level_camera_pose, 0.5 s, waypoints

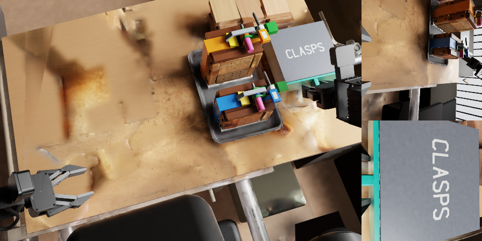R 370 890 387, -14 83 55, 97 0 24, 46. L -220 796 110, 80 50 32, 37 0 -93, 50. Camera 932, 0 95 31, 100 0 0
R593723347486583555597500524046 L445699278580550532537500407050

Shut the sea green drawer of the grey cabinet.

R593722348487582555597500524045
